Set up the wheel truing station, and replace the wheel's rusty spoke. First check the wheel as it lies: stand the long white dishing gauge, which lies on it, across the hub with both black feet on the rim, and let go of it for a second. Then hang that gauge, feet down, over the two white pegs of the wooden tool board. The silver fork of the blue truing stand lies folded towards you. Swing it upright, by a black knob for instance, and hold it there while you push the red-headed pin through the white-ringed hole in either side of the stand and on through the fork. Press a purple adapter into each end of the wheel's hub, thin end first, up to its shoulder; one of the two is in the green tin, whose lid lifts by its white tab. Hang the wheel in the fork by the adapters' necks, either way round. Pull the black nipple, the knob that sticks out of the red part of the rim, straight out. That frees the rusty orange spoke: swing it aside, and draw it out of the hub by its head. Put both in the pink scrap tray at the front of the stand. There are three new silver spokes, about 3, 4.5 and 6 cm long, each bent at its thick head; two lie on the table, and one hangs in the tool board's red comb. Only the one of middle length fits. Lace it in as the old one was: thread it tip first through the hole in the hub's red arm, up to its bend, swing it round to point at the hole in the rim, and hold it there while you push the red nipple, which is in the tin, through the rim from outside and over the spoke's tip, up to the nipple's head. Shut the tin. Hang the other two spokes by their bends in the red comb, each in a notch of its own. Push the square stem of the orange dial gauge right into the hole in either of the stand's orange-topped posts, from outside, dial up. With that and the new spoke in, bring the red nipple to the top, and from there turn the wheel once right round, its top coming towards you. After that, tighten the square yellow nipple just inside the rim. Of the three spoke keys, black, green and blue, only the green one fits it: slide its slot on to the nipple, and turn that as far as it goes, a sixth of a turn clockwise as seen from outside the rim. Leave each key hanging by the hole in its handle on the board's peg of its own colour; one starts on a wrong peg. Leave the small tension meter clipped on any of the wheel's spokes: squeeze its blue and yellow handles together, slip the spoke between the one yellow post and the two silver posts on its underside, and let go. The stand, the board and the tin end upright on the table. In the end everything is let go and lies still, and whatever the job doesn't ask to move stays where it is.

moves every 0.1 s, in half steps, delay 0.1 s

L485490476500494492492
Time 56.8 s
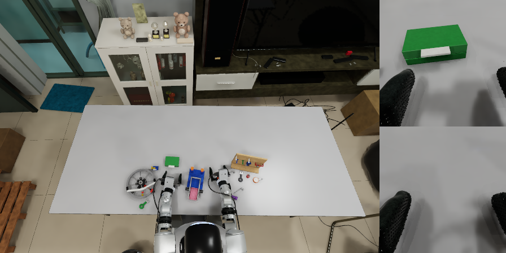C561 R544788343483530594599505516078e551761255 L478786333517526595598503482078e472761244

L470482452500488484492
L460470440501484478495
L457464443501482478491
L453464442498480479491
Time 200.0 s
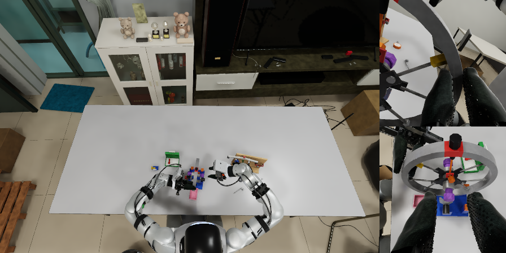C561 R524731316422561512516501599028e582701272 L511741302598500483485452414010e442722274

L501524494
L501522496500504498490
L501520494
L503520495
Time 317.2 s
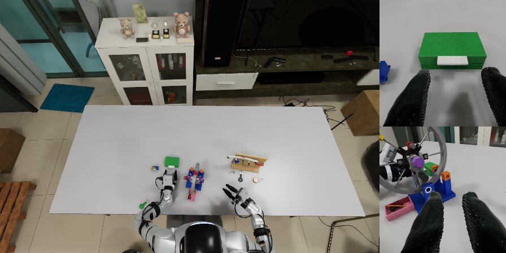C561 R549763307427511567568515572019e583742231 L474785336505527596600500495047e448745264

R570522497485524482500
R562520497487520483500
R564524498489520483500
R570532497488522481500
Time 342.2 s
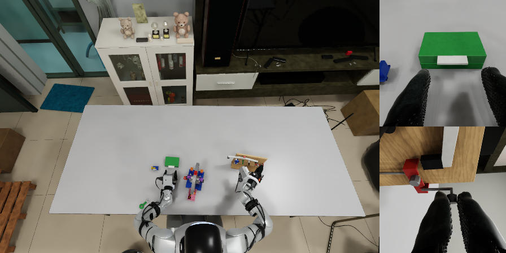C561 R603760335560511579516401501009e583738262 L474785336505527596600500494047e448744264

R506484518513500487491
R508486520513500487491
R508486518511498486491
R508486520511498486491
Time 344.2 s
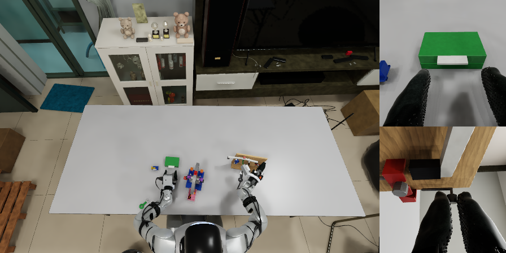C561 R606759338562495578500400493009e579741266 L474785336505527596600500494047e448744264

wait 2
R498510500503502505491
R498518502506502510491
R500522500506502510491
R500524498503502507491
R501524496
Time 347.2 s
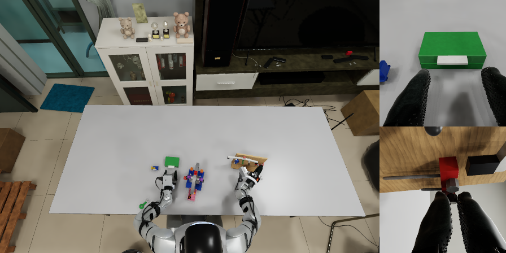C561 R606769338563496577505401491009e574745267 L474785336505527596600500494047e448744264

R500498500500502500512
R500498500500502500509
hold
hold
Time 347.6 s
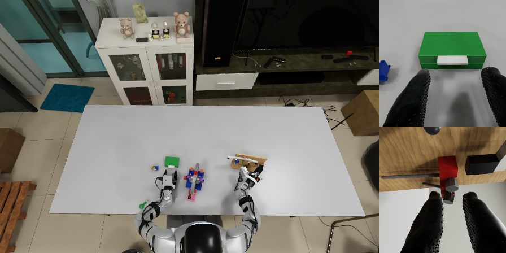C561 R606769338564496577504400491020e574746267 L474785336505527596600500494047e448744264

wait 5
R482502480
R464502457
R466494451508508512500
R476482460518518520500
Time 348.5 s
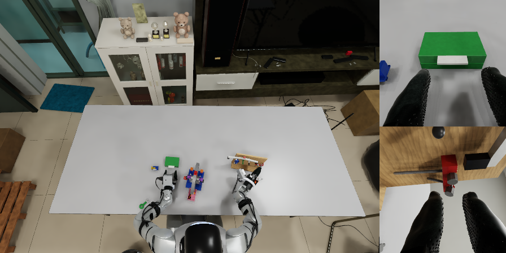C561 R602770334564496577506401490020e575747264 L474785336505527596600500494047e448744264

R486476470523524528500
R490482471522526530500
R494480472522526530506
R494482472522526531506
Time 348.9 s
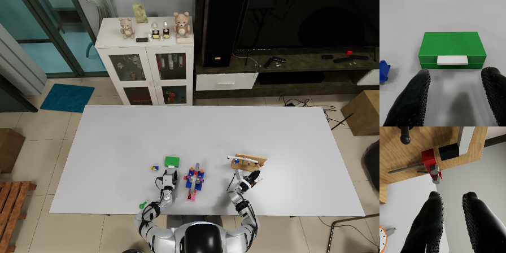C561 R598766329574497567519405476021e573749262 L474785336505527596600500494047e448744264

R494482472522526531505
R496480472522526530500
R496482472522526530500
R494482474522524530500
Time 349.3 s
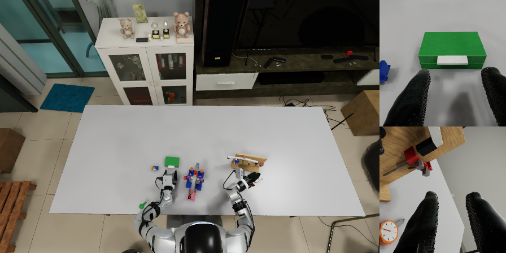C561 R597762325583504555531414459026e569753262 L474785336505527596600500494047e448744264

R495484476522524530500
R492488480522524530500
R494496482522524531506
R495500485522524530506e450512511
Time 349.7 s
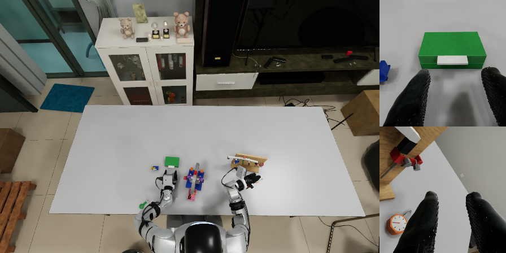C561 R595760321589513543538427443028e562755263 L474785336505527596600500494047e448744264

R499510487522524530505e448510511
R500514490523524528500
R505518495525524526500
R502528498523522528500
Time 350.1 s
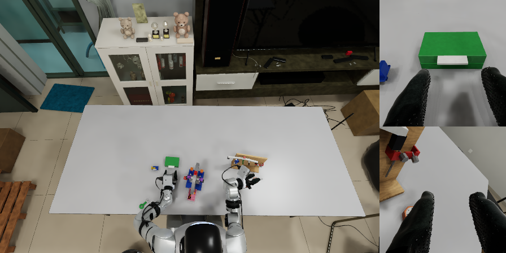C561 R595762319591526532541444428033e554756265 L474785336505527596600500494047e448744264

R502536502523524528500
R501542506523522528500
R500548508524522530506
R500548510524520530506e472494514
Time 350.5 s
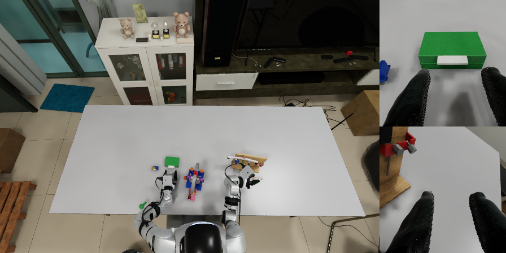C561 R596768319590537521536461415034e550756268 L474785336505527596600500494047e448744264

R497548512526520530505e474492517
R500544508523522528500
R504538509523520524500
R497536512520516523500
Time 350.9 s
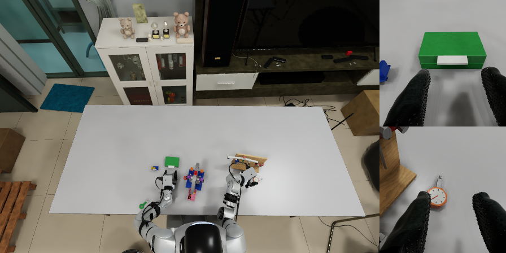C561 R597777319585551514527480406040e547754271 L474785336505527596600500494047e448744264

R493530513518510518500
R493516513512504511500
R493510513510502508500
R493510515510502508500
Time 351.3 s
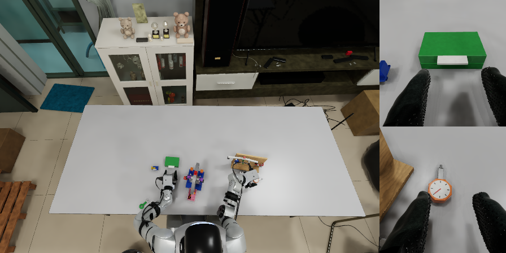C561 R597782319580559510520490402040e547753272 L474785336505527596600500494047e448744264

R495512515512504509500
R495512515512504509500
R497510516512504509500
R497504514509502506500
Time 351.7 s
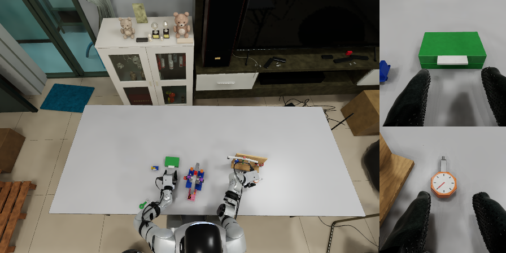C561 R597786320576564509515497401040e547753273 L474785336505527596600500494047e448744264

R497498512506498501500
R497494512
R497492512503496497500
R497492512503496497500
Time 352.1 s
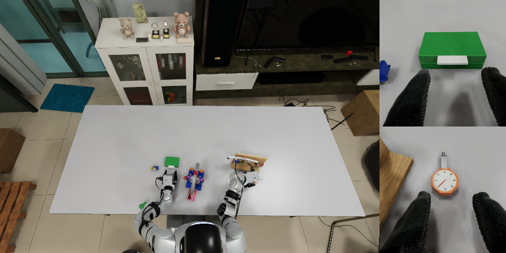C561 R597787320575566509513499401040e547752274 L474785336505527596600500494047e448744264

R497492512503496497500
R497492512503496497500
R498494508
R499496504
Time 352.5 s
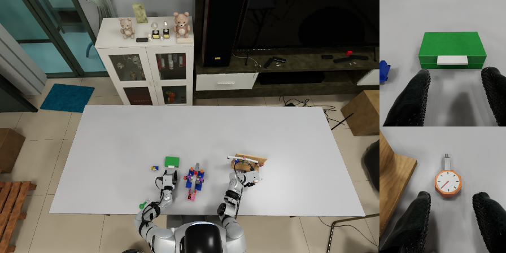C561 R597786321575565511514500401040e547752274 L474785336505527596600500494047e448744264

hold
hold
hold
R512508501
R520516502
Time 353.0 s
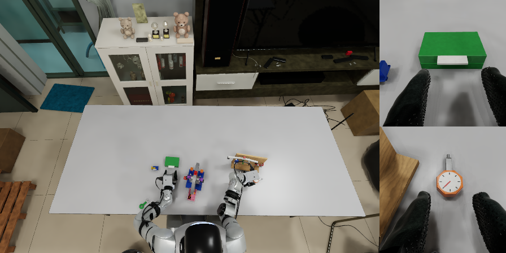C561 R597786321576564511515500401040e548752274 L474785336505527596600500494047e448744264

R522524501
R515518499
R513516499500500502500
R510514500
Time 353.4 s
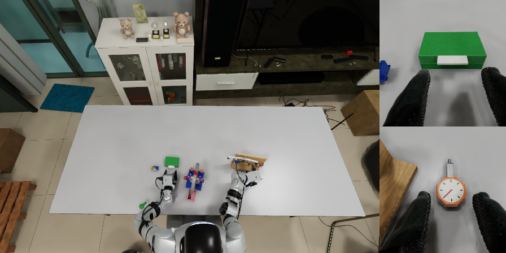C561 R600788322576564512515500401040e550751275 L474785336505527596600500494047e448744264

R513514499
R511512498
R511512498
R511514498
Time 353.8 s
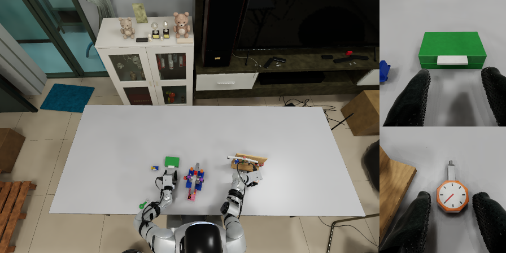C561 R602790322575564512516500401040e552751275 L474785336505527596600500494047e448744264

R511514498
R507510497500500500460
R503506497500500500460
R501504496500500500469
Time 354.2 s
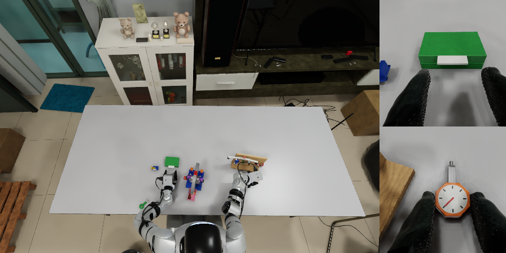C561 R603791323575565513516501401032e553750276 L474785336505527596600500494047e448744264

R501504496500502502469
R501504496498502502469
R501504496
R501504496
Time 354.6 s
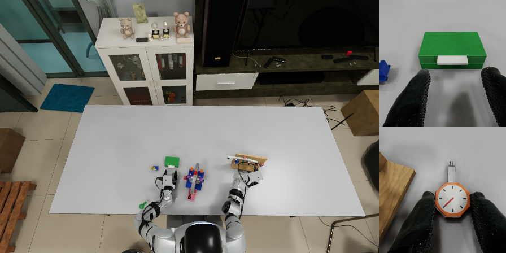C561 R603791323575565513516501401032e553750276 L474785336505527596600500494047e448744264

R499504496
R499504496
R498504498
hold
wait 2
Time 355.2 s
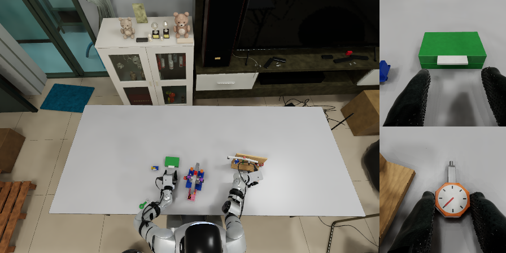C561 R603791323575565512515501401032e553750276 L474785336505527596600500494047e448744264

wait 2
R500478498
R498454498
R487448503502484498490
R477450513507470497490
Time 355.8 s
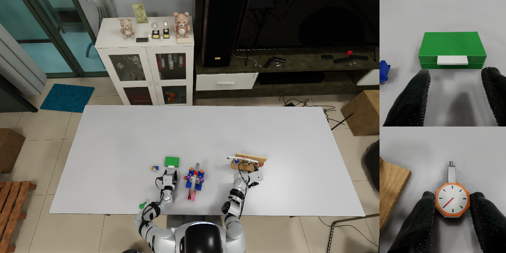C561 R603789321575566511516498401032e552751275 L474785336505527596600500494047e448744264

R464464516507458497490
R458468521507454497490
R456474523506450499490
R456478523506450499490
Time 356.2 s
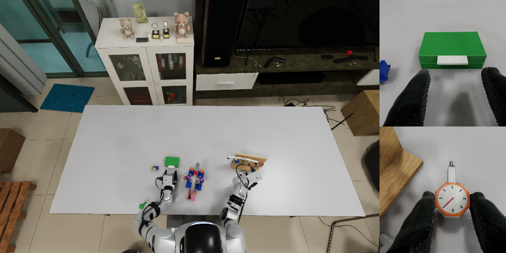C561 R598786321571566527537497407032e551755268 L474785336505527596600500494047e448744264

R454480523508450500490
R456480521508452500490
R454478521508452500490
R455478519506452499490
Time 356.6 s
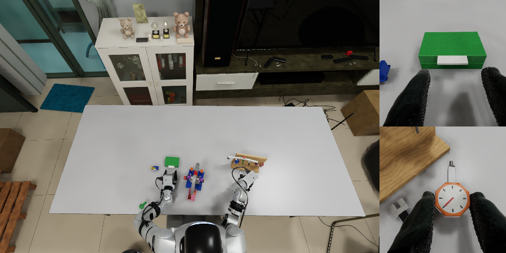C561 R591785323560566546562498421032e552758262 L474785336505527596600500494047e448744264

R453480516506452499490
R453480516506452499490
R453482516506452501490
R454482514506452501490
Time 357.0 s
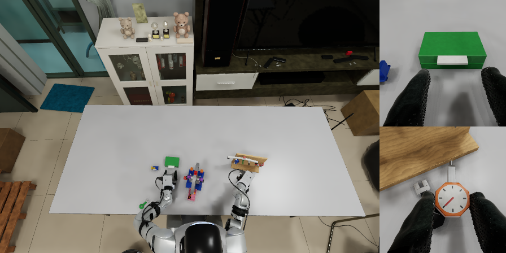C561 R584784324545566560581498442032e556759257 L474785336505527596600500494047e448744264

R452484512506452501490
R450486511505454503490
R452484512505454503490
R453484510503454503490
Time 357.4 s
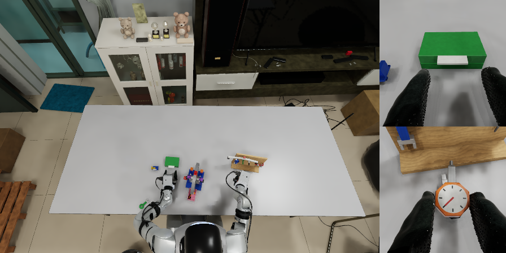C561 R577783326526566571594498466032e563758254 L474785336505527596600500494047e448744264

R453486508504454501490
R453486508503454503490
R455484508505454503490
R455482510507454504490
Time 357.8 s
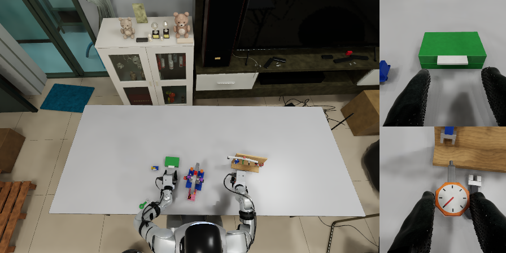C561 R570782326506567574600498494032e569755253 L474785336505527596600500494047e448744264

R455486508505454503490
R457486509505456503490
R461486508504458501490
R463482510506458501490
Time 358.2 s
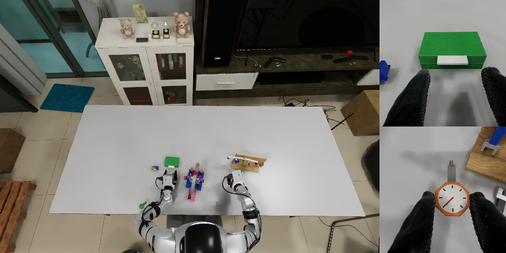C561 R561782327483567573597500523032e576750253 L474785336505527596600500494047e448744264

R464482513506456501490
R465482511506456501490
R465482511506456501490
R465482511506456501490
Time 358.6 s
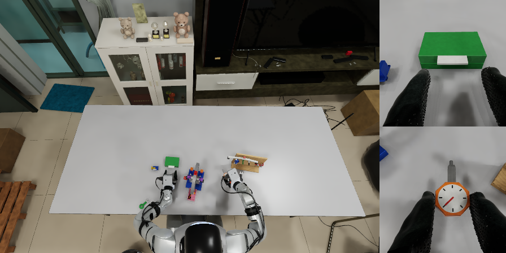C561 R554781327464567565588501548032e580746256 L474785336505527596600500494047e448744264

R467482511506458501490
R467484511506458501490
R465482511506456501490
R467482509506456501490
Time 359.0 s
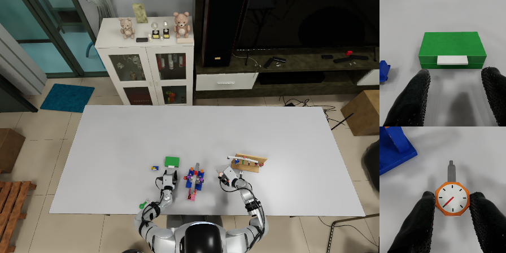C561 R546780327447566552571502570032e581742261 L474785336505527596600500494047e448744264

R469482510506456501490
R469484510506458501490
R471484510506460501490
R472484508506464501490
